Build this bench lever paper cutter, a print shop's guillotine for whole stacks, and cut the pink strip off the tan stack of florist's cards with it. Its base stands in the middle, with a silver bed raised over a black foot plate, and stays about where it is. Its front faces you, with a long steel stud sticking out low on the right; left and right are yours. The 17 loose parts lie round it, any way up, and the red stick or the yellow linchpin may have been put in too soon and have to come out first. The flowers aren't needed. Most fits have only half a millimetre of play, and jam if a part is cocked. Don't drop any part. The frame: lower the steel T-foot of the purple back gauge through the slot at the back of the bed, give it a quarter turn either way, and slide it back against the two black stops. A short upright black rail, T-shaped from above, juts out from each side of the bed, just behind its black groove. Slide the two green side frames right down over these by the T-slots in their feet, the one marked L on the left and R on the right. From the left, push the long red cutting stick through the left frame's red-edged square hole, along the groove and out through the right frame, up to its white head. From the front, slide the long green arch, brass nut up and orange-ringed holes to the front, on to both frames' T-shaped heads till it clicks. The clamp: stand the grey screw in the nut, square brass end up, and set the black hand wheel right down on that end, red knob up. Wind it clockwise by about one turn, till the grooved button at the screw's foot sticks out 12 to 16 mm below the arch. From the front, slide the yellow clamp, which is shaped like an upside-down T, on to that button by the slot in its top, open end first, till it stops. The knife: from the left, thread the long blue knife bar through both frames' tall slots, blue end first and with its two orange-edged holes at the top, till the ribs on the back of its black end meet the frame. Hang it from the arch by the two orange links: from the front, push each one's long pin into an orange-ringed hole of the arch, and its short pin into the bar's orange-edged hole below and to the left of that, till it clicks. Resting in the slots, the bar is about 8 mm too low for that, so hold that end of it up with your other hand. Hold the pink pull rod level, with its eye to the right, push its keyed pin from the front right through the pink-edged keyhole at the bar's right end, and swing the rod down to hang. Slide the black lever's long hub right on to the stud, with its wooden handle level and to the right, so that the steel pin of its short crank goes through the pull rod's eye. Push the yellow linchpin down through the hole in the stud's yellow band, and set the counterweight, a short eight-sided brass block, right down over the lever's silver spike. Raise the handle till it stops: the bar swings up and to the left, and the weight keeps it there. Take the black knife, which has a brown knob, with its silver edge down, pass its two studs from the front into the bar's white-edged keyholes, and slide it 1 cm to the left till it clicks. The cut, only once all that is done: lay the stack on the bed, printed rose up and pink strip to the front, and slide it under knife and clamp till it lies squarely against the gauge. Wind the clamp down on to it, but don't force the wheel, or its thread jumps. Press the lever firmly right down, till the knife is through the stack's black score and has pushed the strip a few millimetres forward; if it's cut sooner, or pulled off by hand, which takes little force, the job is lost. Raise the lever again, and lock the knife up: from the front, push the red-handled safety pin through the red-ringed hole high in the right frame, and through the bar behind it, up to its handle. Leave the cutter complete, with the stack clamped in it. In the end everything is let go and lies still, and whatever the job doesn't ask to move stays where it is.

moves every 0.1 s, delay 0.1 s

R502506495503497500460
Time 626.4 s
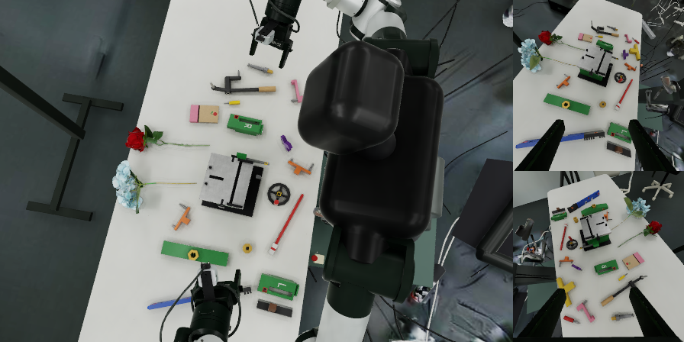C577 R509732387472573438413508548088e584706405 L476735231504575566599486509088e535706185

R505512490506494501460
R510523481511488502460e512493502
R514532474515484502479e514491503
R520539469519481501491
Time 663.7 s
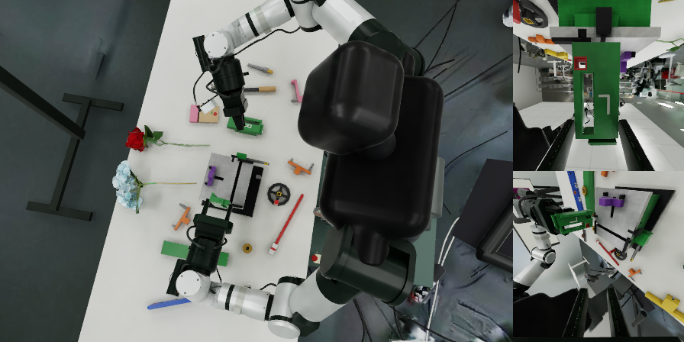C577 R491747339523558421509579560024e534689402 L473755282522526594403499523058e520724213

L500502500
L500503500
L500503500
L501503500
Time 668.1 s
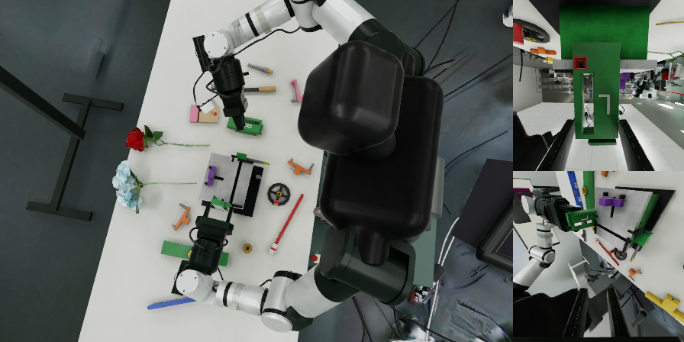C577 R491747339523558421509579560024e534689402 L472766281522526594403499523058e517724217

L500502501
L500502501
L500502501
L500502501
L500502501
L500502501
L500502501
L500501501500500500514
L500500500500500500512
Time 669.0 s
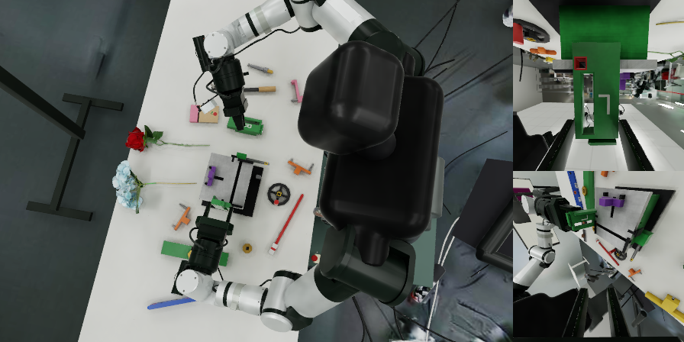C577 R491747339523558421509579560024e534689402 L472766281522526594403499523059e516724217

L500500500500500500510
hold
hold
hold
R501509505504502502540 L498498492
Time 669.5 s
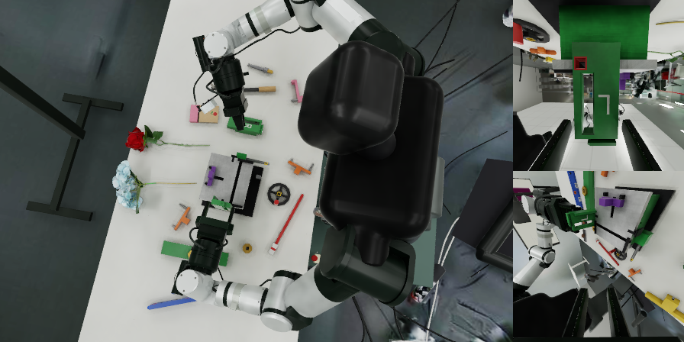C577 R491747339523558421509579560024e535689402 L472766281522526594403499523069e516723217

R503518510508504504540 L496495483
R507536520515508507540 L495491472500501503500
R509549527520511510520 L496489467501501506500
R512556533523512511508 L505488477503503515500
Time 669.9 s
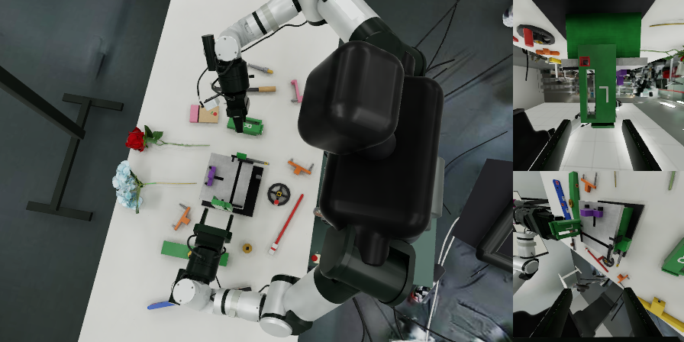C577 R491757344510571431508569572073e539687406 L471763274523526594403496525069e516722214

R513558534524513511500 L515489489505506522500
R514558533524513511500 L520487496506508527500
R514552529521511510500e512509503 L521486496506508529500e525499480
R510532516513505507500e509512500 L513492497504504517500e514497485
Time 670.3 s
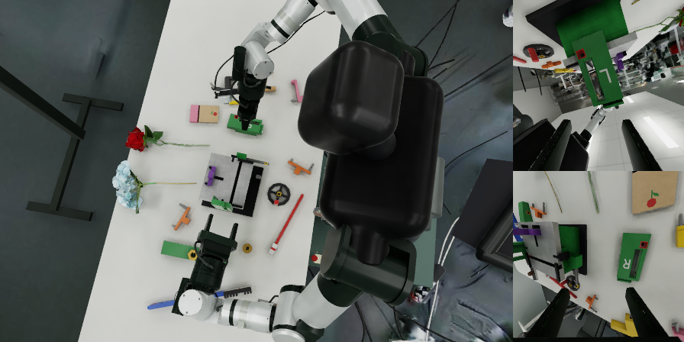C577 R494781359484590460515542590077e547686410 L477758269522526594413462531069e523722208

R508529512511505506500 L515494497503505516500
R506534515513507507500 L519490498505507525500
R510530511510505505500 L519489497505507525500
R508520506507504503500 L516492497504506520500
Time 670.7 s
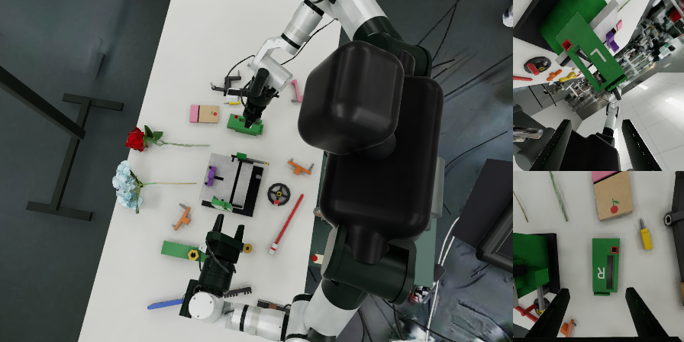C577 R496793366472594480520526594077e551692409 L483753268522526594432435534069e530722202

R503509503503502501500 L511494499503504514500
R502504498 L508496499502502509500
L504499500501501504500
Le500497496
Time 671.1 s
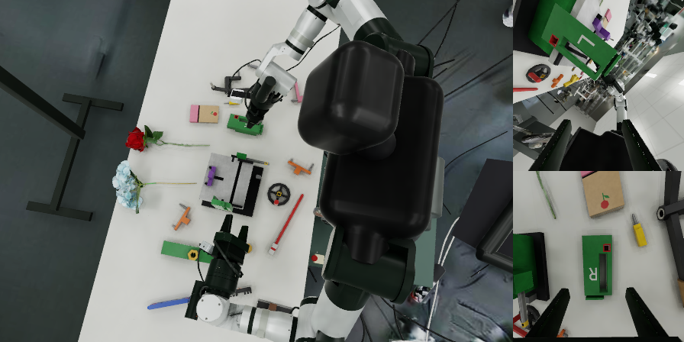C577 R498797368470594485522522595077e553696409 L487751268522526594448422534069e535722201

Le499496496
hold
hold
hold
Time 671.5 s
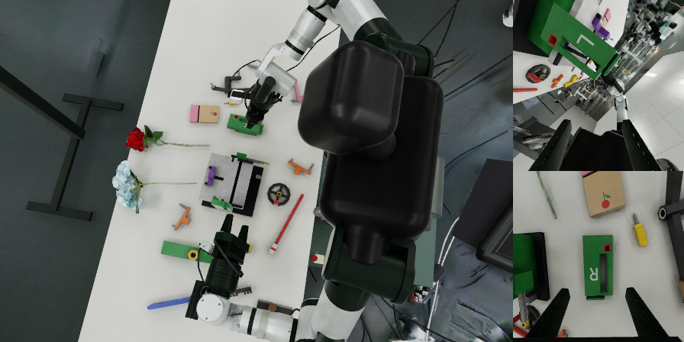C577 R498797367470594485522522595077e552696408 L487751268522526594448422534069e535721200

hold
R497510499
R494519498
R493525495
R492527494
R494521495
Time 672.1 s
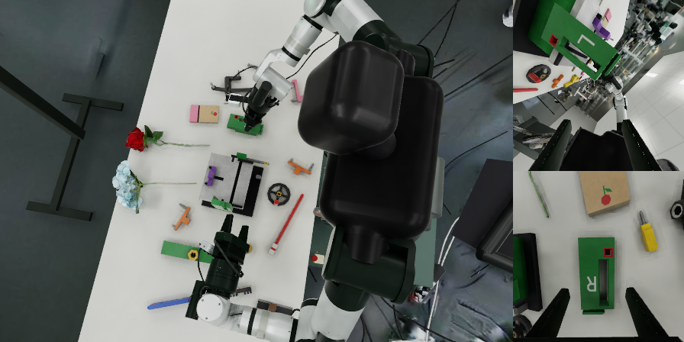C577 R495805367470594485522522595077e550701405 L487751268523526594448422534069e535721200

R496514496
R498506498
R500502499
R500500500500500500460
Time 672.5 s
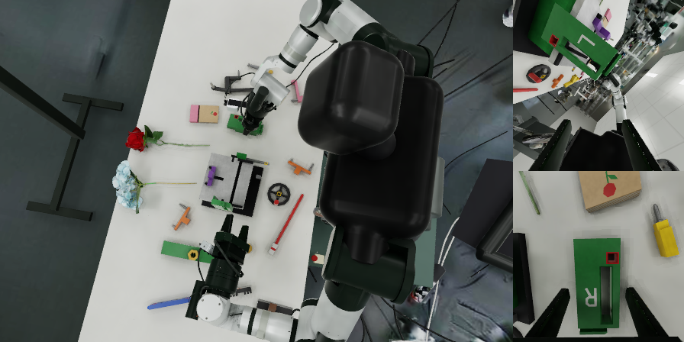C577 R494810365470594485522522595077e548705401 L487751268523526594448422534069e535721200

R500500500500500500460
R500500500500500500460
R500500500500500500460
R500500500500500500460
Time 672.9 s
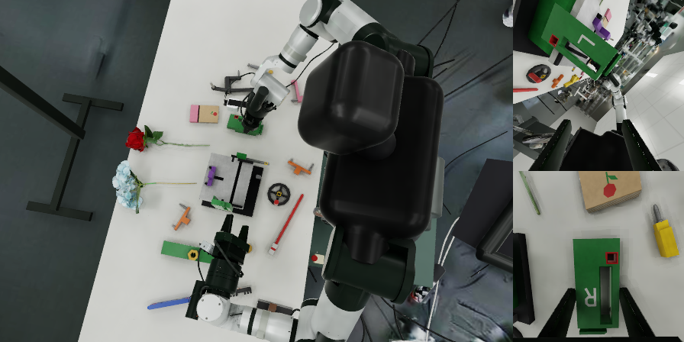C577 R494810365470594485522522595059e548705401 L487751268523526594448422534069e535721200

R500500500500500500460
R501492500
R501485500
R500474503
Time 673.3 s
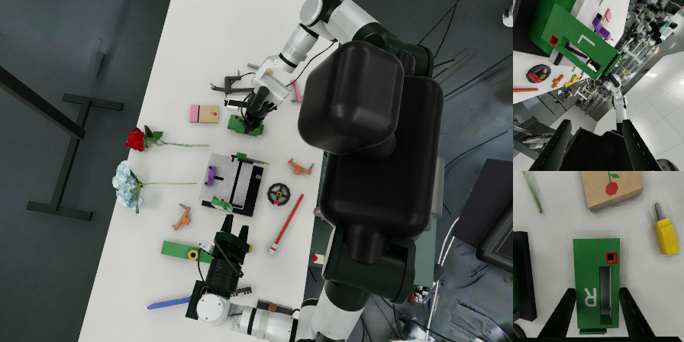C577 R494808365470594484522523595059e549704402 L487751268523526594448422534069e535721200

R500467505
R500473505e510486512
R500481504e509492508
R502491502
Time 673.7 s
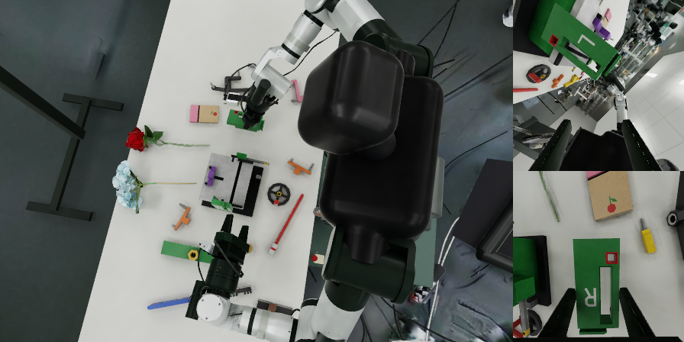C577 R495798366470594485521522595059e551698407 L487751268523526594448422534069e535721200

R500497502
R500499502
hold
hold
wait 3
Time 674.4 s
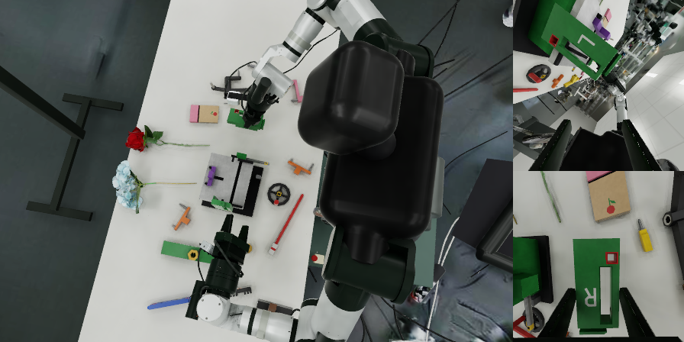C577 R495796366470594485522522595059e552697407 L487751268523526594448422534069e535721200

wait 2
R499497497497502498490 L500499502500502504500
R498494494494505495490 L500499504500504508500
R494488489489509492490 L498497508499507516500
R493484485485512489490 L498496511498510522500
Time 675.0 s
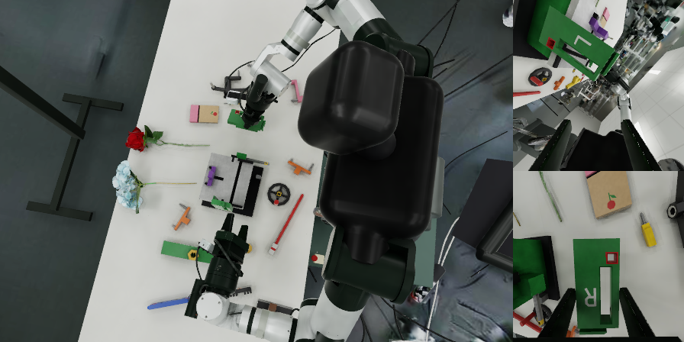C577 R495795364475595479529528592059e551696408 L487751269524528593456418536069e534721200

R491480483483514487490 L497494514498512525500
R491479482482515486490 L497494515498513527500
R490478481481515485490 L497494515498513528500
R490479479480515485490 L497494515498512527500
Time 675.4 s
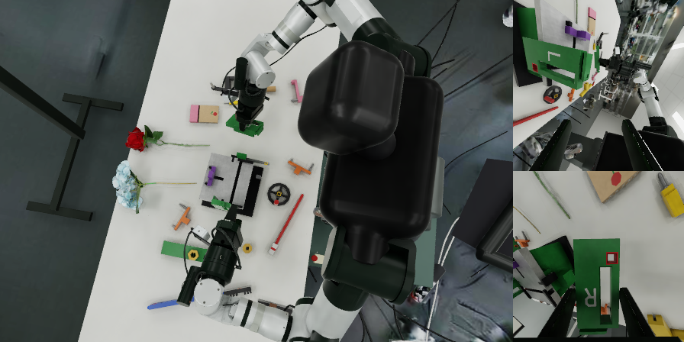C577 R494787356488591459554540574059e547694407 L487750274526540588496410543069e531721201

R490479479481516486490 L497494515498512527500
R492480479481516485490 L497494515498513527500
R494480479480516484490 L497494515498513527500
R493480479480516485490 L496494515498513528500
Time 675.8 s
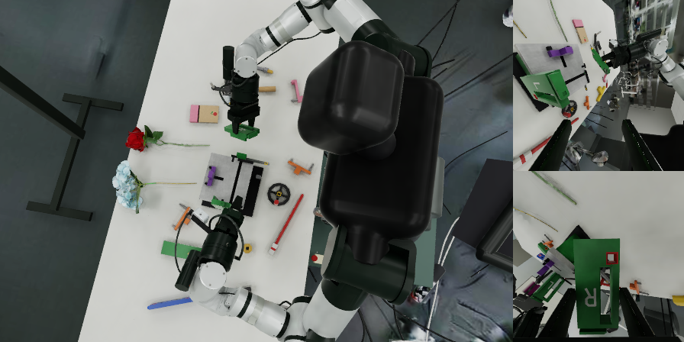C577 R490778348495577437577543546059e546697405 L485748279523553582538418542069e528721202

R494480479480516484490 L497494515498513528500
R494480479480516484490 L497494515498513527500
R493481479480515484490 L497494515498513527500
R494481479480515484490 L497494515498512527500
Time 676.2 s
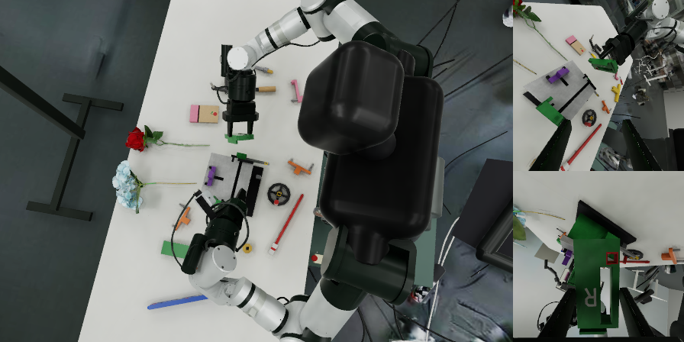C577 R488769339493557418594532515059e546702402 L484746285514563576574442534069e527720203

R494485479481515485490 L497494515499512526500
R495490480482515485490 L498494514499512526500
R496496483484513487490 L498495512498510522500
R496499485487511490490 L499495510498509518500
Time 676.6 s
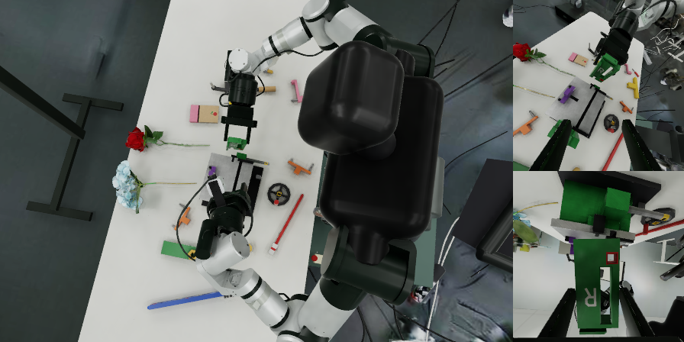C577 R485763332485536408599512488059e548707400 L482745291502568573595475521069e526721203

R497501489491507493490 L498496508499506513500
R498500493494505495490 L499497506500504508500
R499500497497503497490 L500498503500502504500
R499500498e502505496 L500498501
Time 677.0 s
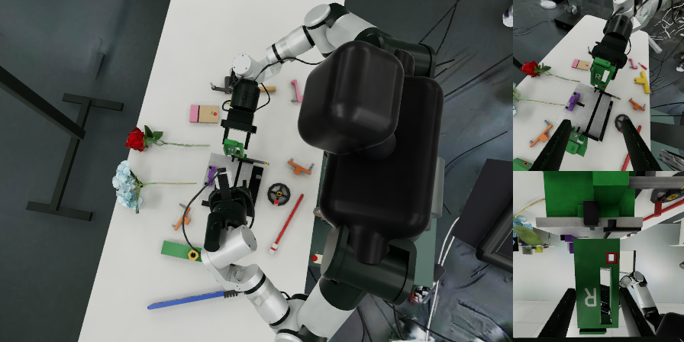C577 R484763328478527406597501478059e550711397 L482744293497569572599491513069e525721203

R499500498
R500499498
hold
hold
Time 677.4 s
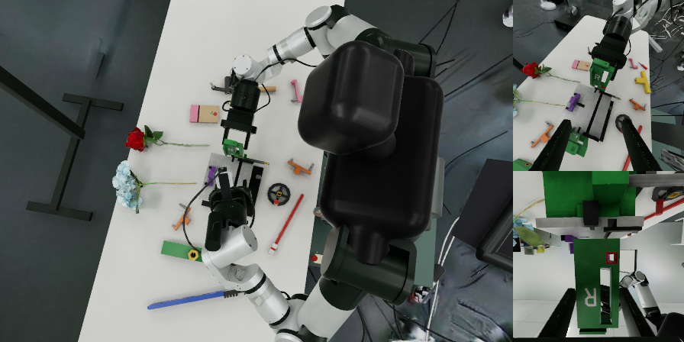C577 R484763328478527406597500477059e551712397 L482743293497569572599492513069e525721203

hold
R501501499
R501502499
R501503500500499500490
R501503500
R500503500
R500503500
